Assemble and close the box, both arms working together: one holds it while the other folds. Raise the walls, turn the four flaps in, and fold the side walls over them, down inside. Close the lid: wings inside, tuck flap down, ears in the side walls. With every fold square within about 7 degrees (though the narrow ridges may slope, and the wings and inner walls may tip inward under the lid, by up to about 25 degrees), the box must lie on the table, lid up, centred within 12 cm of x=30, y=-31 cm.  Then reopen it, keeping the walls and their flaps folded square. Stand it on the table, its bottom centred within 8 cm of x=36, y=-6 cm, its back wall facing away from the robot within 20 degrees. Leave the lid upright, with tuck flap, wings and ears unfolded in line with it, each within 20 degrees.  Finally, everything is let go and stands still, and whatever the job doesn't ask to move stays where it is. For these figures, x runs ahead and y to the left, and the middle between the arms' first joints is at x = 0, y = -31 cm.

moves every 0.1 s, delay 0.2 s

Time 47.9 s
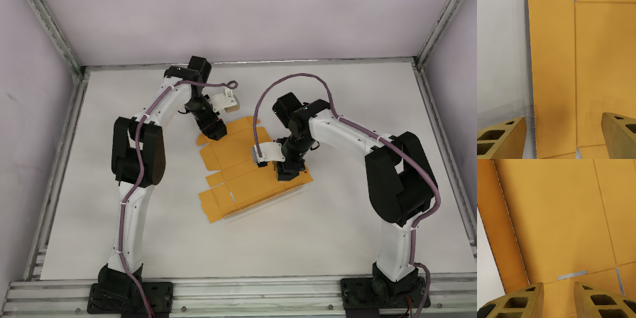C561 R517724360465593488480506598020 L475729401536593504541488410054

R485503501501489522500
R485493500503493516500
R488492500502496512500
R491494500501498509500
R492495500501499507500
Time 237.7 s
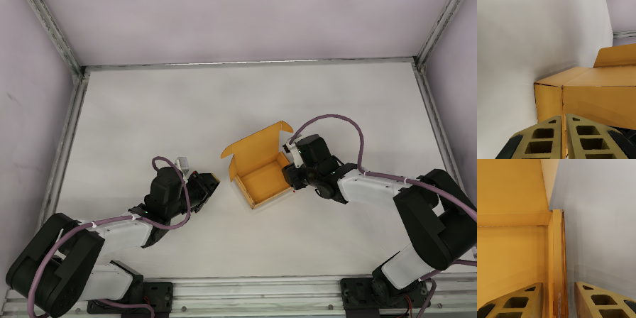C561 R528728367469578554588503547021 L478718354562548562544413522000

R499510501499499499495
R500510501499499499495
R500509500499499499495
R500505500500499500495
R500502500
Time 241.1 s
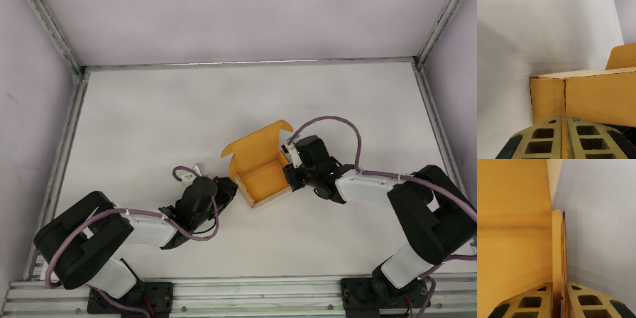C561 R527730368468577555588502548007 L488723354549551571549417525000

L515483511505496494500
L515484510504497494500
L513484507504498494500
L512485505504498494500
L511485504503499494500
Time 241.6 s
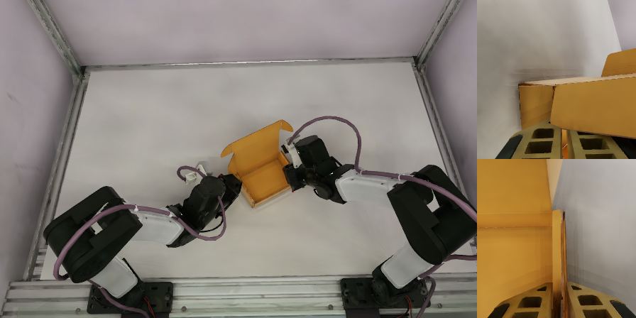C561 R527730368468577555588502548007 L490723356546549574549417525000

L510486504503499494500
L510485505503499494500
L510486504503499495500
L509487504503499495500
L506491502502500497500
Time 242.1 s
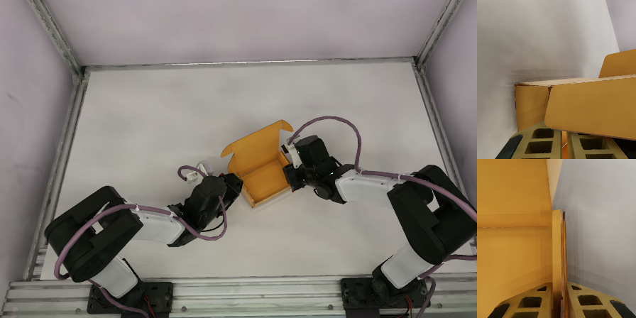C561 R527730368468577555588502548007 L491721357546548575548416525000

L502496501
hold
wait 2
L495495489
L490491478501500500500
L478488471500503499500
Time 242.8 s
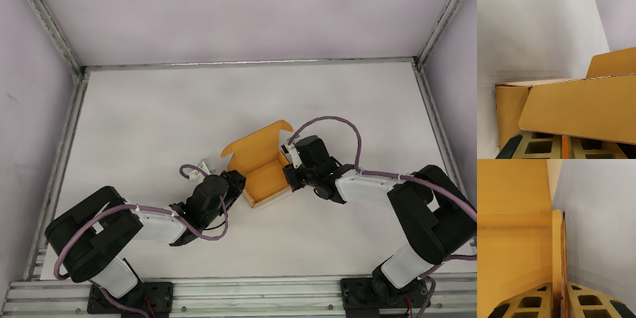C561 R527730368468577555588502548007 L493719358547545576545414524000

L466491470497504500500
L468501479495503502500
L475512486493506504500
L479522490492508505500
L480526495491510505500
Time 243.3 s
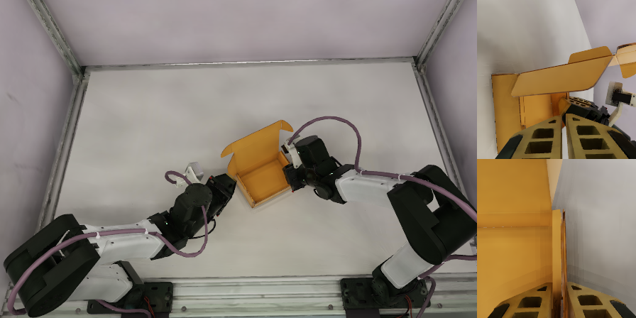C561 R527730368468577555588502548007 L487709351551538577539410519000

L483521498492511504500
L489515500494512503500
L493514497494513502500
L497514496495512502500
L500513494495511502500
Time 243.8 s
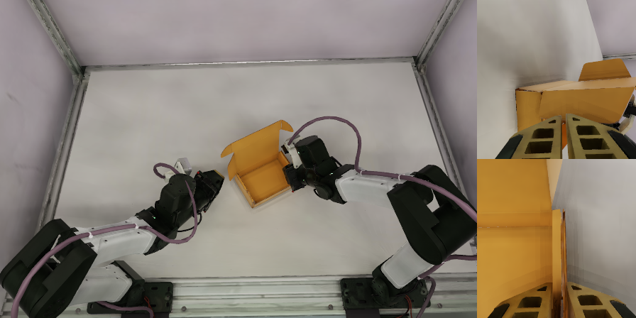C561 R527730368468577555588502548007 L480713355552543574540411523000

L504512495496510502500
L506508498497508502500
L506506501497507502500
L506502503498506501500
L504502501498506501500
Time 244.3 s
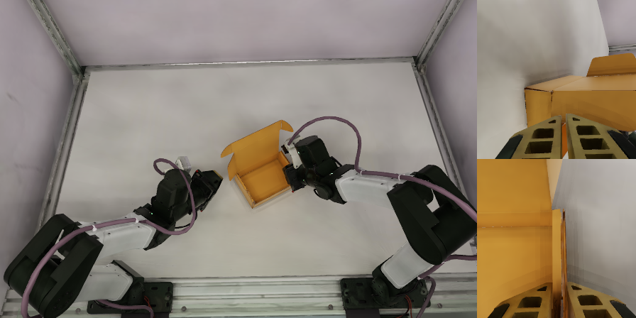C561 R527730368468577555588502548007 L479716355557546568542413524000

L502505497498505501500
L500507495498505501500
L500507495498504501500
L500506495498504501500
L499505496498504501500
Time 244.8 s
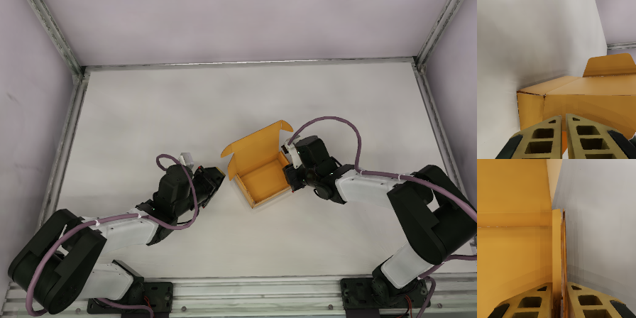C561 R527730368468577554588502548007 L481715357558546568542412523000

L499505496498504501500
L499505496498503501500
L500505496
L499505497
L499504498
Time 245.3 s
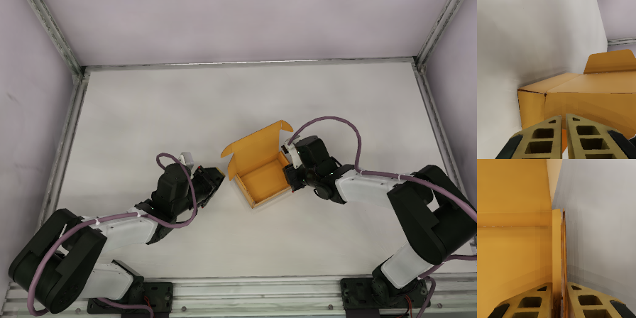C561 R527730368468577554588502548007 L481715356560546565543412522000

L498503499
L499502499
hold
hold
hold
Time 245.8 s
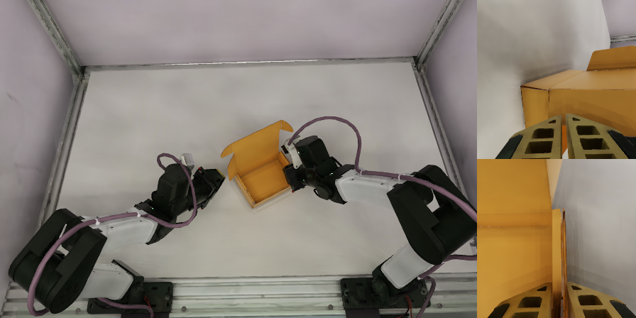C561 R527730368468578554588502548007 L481716356561547564544413523000

L505501502501498500500
L512502503
L516501505502494500500
L519494507505492499500
L519485511509489498500
L517480515511487497500
L512480515509488497500
L510481515509488497500
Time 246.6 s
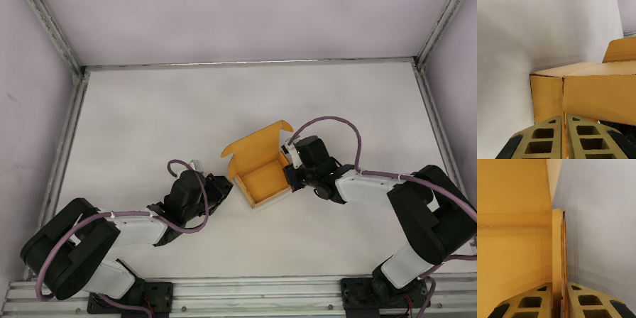C561 R527730368468578554588502548007 L486721353557552564548416525000

L509482514508488496500
L511484512508489497500
L509485511507490496500
L509483512506492496500
L510483512505493495500
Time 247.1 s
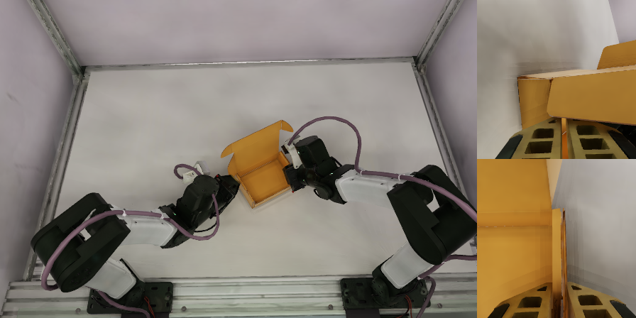C561 R527730368468578554588502548007 L489721354550550571548416524000

L511484511505495495500
L509487509504496496500
L506488507504496496500
L506487507504496496500
L506486507504496495500
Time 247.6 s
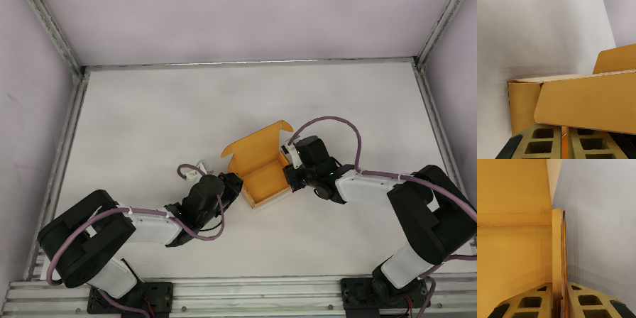C561 R527730367468578554588502548007 L491720356548548573548415524000

L506486507504497495500
L505488506503497496500
L503492504502498497500
L501497502
L500500500
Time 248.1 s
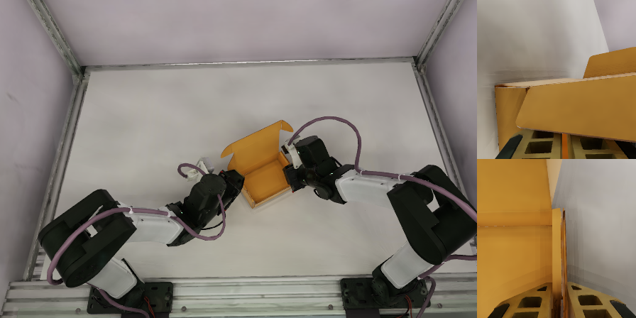C561 R527730367468578554588502548007 L492717358548545576544413523000

hold
hold
hold
L495498488
L490494477
L477492471498505500500
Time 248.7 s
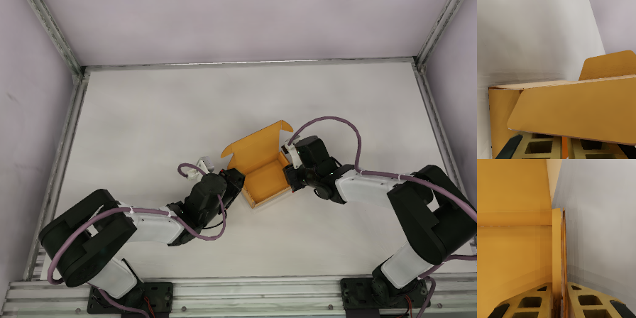C561 R527730367468578554588502548007 L492716358548543577543413523000

L464492470495508499500
L464503480492513500500
L470516487489518501500
L480527495487522503500
L488527496487524502500
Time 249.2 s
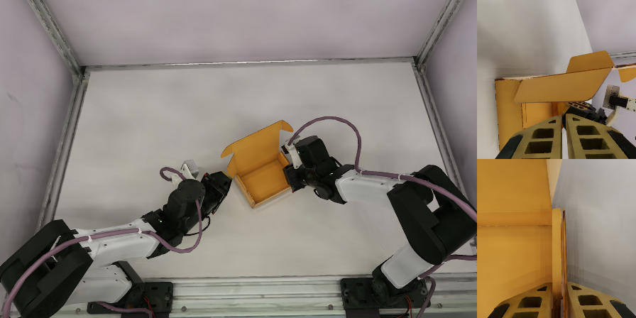C561 R527730367468578554588502548007 L484709353553539576538410521000

L496522497489523500500
L504513494492520500500
L512504494496516499500
L515500495499512499500
L513502498499509499500
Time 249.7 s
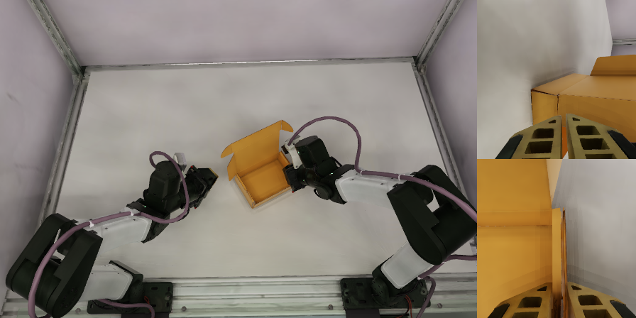C561 R527730367468578554588502548007 L477716356562548562542413526000

L511502499499507499500
L512497500501506499500
L514493500502506498500
L515493500502505498500
L512495500502504498500
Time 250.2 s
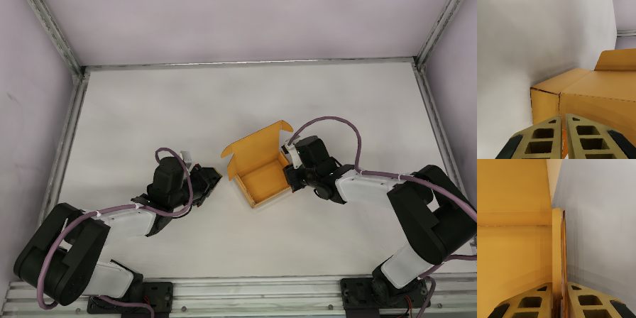C561 R527730367468578554588502548007 L480718357564550558543414527000

L508496499501503499500
L505496500
L503495500
L503496500
L502497499
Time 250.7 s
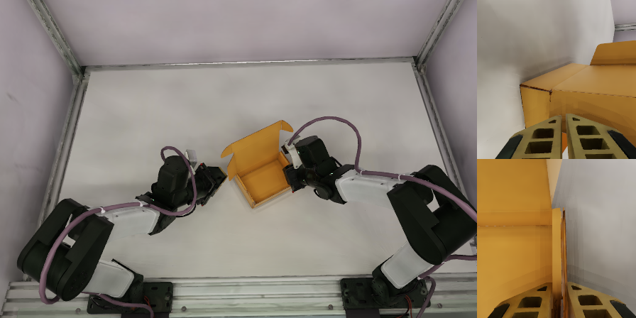C561 R527730367468578554588502548007 L483717357566549556544413524000

L502497499
L502498499
L501498499
L501499498
L501499498
L501499498
L501499498
L501500498
L501500498
hold
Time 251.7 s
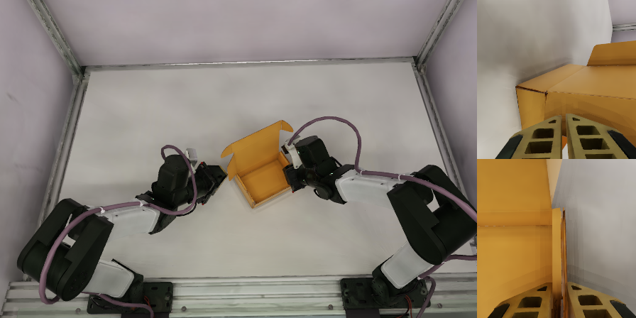C561 R527730367468578554588502548007 L483717358567549556543413524000

hold
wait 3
L502499500
L505499500
L507499500
L508499501
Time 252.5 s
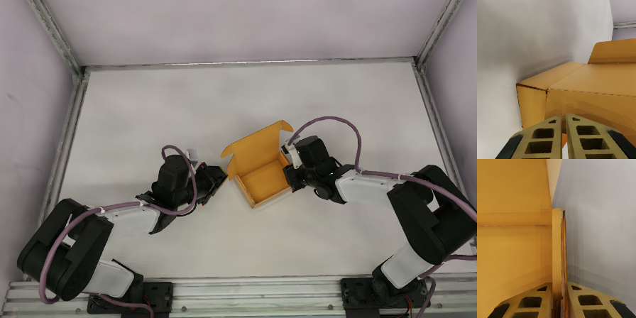C561 R527730367468578554588502548007 L483717357567549556543413524000

L504501503
L500502504
L497504505499496500500
L497504505499496501500
L496504505499496501500
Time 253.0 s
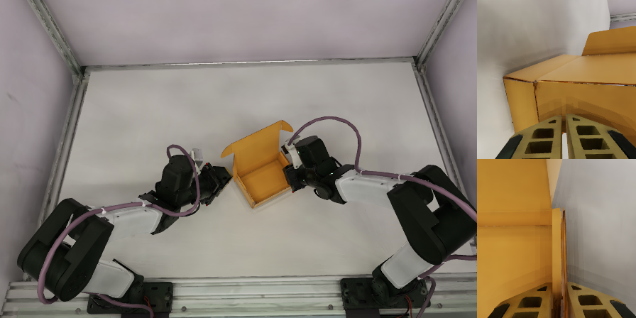C561 R527730367468578554588502548007 L487716356570548554544413521000

L496504505499496501500
L497505504499497500500
L497505504
L498503503
L499500503
L499497503
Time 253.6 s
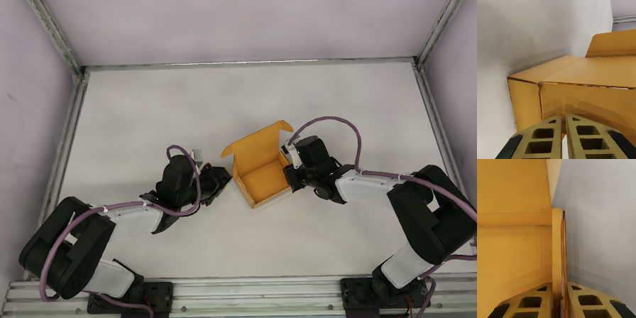C561 R527730367468578554588502548007 L486717356569549554544413524000

L499498502
hold
hold
hold
hold
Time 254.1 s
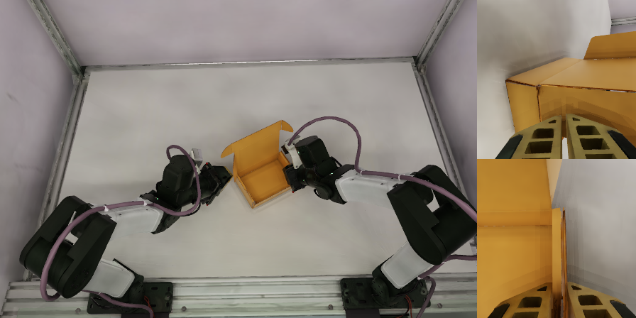C561 R527730367468578554588502548007 L486716357569548555543413523000

L500502499
L500502499
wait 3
L502501499
L505501499
L507501500
L508499500
L508497501
L506494502
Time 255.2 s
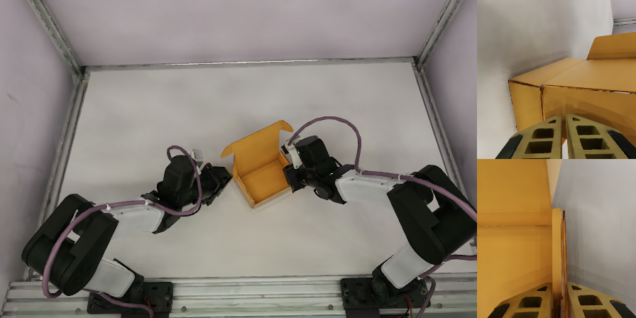C561 R527730367468578554588502548007 L487718357568549554544413524000

L505494503
L505494503
L505494503
L504494503
L504494502
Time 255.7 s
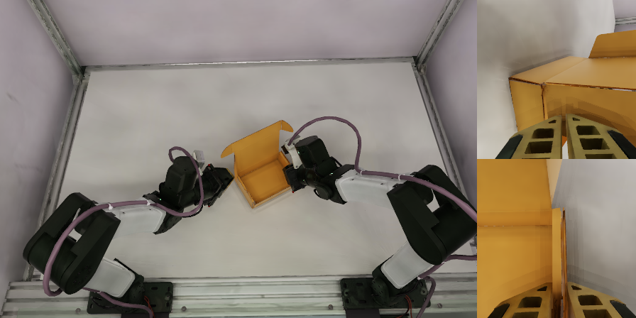C561 R527730367468578554588502548007 L487718356568549554544413524000

L502496501
L501498500
hold
hold
L502499500
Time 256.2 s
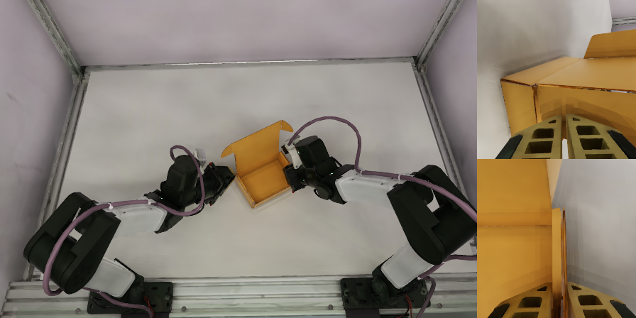C561 R527730367468578554588502548007 L488717357568548555543413523000

L504499500
L506499500
L507500501
L506501501
L505502502
L505502502
L505502502
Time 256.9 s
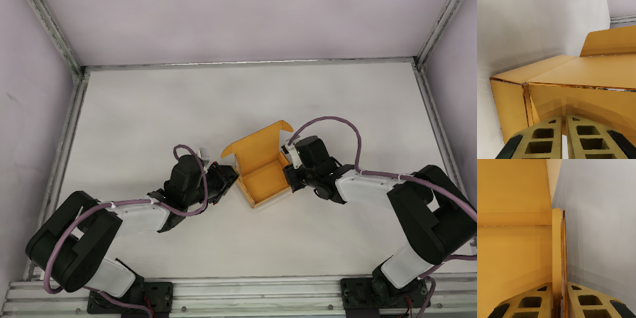C561 R527730367468578554588502548007 L491716357569548555543413523000

L503503501
L501502500
L500502500
L500502500
L500502500
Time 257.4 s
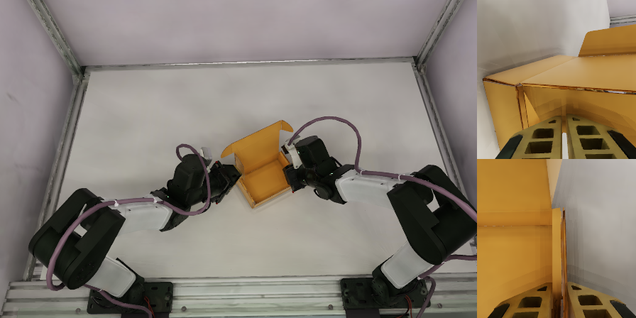C561 R527730367468578554588502548007 L492716358568548555543413523000

L500502500
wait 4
L501500500
L503501501
L504500501
L503500502
L502499501
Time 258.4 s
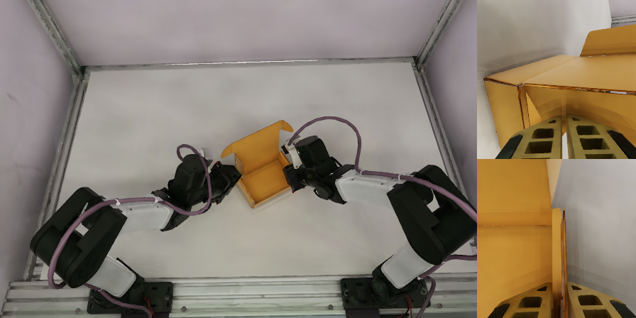C561 R527730367468578554588502548007 L493717358568548555543413523000

L500500501
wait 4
L495499497
L491497493
L491497493
L489496490
L488498487
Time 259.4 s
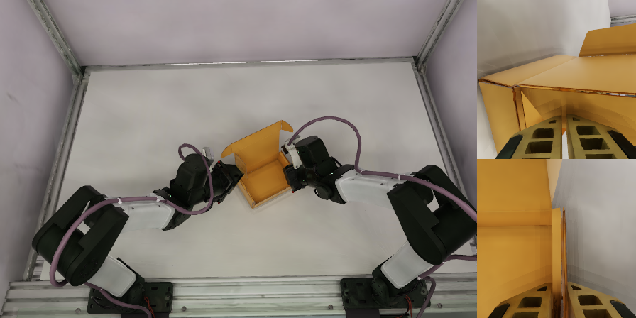C561 R527730367468578554588502548007 L494716358568548555543413523000

L486501485498500502500
L486503485497500502500
L486505485497500503500
L485506484496500503500
L486507484496500503500
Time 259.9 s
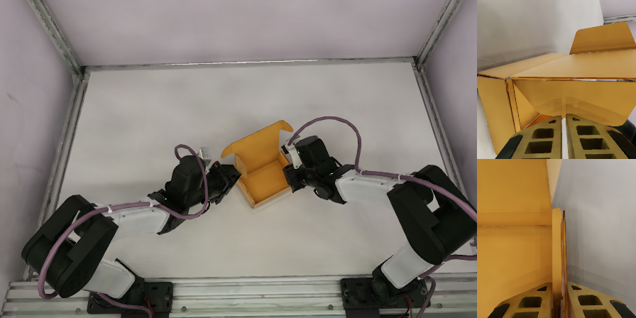C561 R527730367468578554588502548007 L492713356569545556541411521000

L488507487497500503500
L490509489497501503500
L490510490497500503500
L491509491497500502500
L491509491497500502500
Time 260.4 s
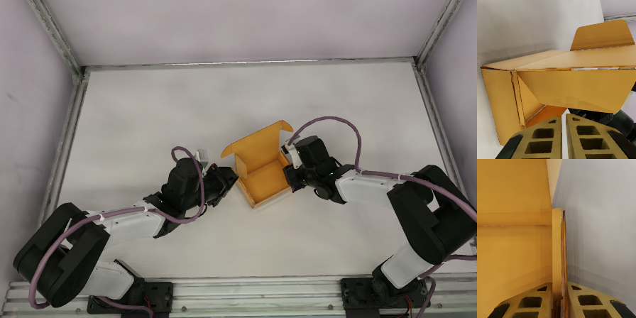C561 R527730367468578554588502548007 L491712354569546556542412521000

L492507492497500502500
L493506493498501502500
L495503496
L497503498
L498502499
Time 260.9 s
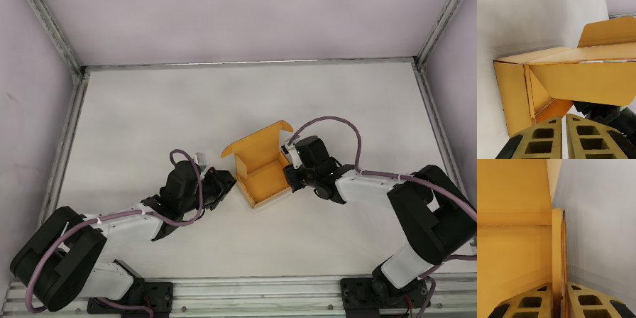C561 R527730367468578554588502548007 L489714352568548555543413523000

hold
hold
hold
L502499499
L502499499
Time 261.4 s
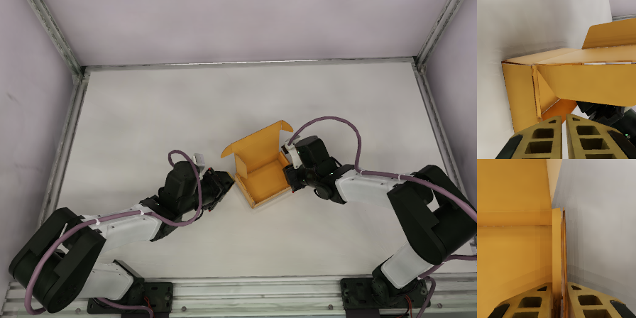C561 R527730367468578554588502548007 L488715352567549555544413524000

L502499499
hold
hold
R500500500500500500522 L497497490500498501500
R500500500500500500522 L493496481501496503500
R498497503502500501512 L488495474501493504500
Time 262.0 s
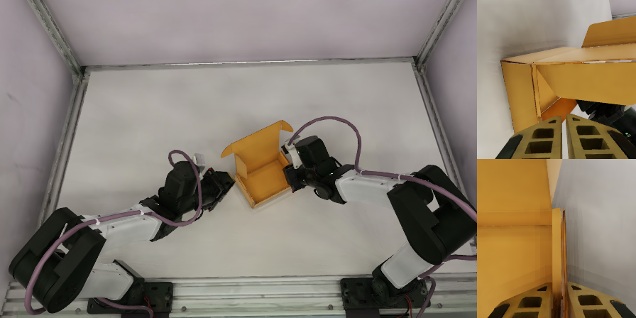C561 R527731367469579553588502548011 L488714352568549555544413523000

R496493506503500502500 L486498472500491505500
R498488505504500502500 L490505481506501514508
R500483503504500502500 L495510490513511522508
R502479500504500501500 L501513496519521529510
R503474498504500501500 L507509496524528532506
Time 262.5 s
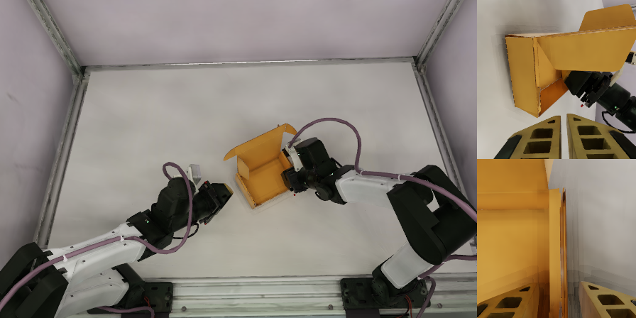C561 R528732365470580551588502548028 L486710342568548556548414516003

R503469498503500501500 L512503497526533532509
R503466499 L516500495527537532506
R502464500501499500500 L517501492527538532509
R500459503 L517504490526539533506
R497463507504499502500 L516505490526539533510
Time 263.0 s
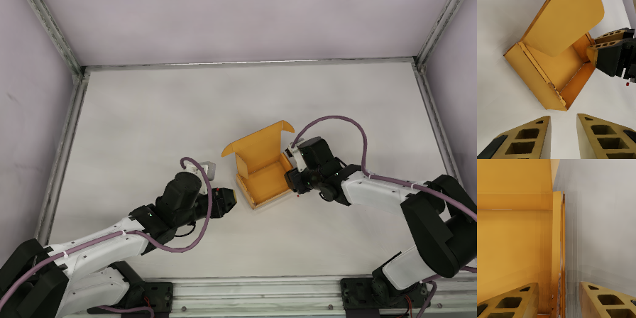C561 R530728362471582549588502548028 L488712340566557549574438474017

R498470507504500502500 L515505491525539533507
R498478507504500502500 L514505491525539533509
R497479509505500503500 L513506491526539534506
R496478511506500504500 L507506494519527525500
R495477512507500504500 L502507498512516517500
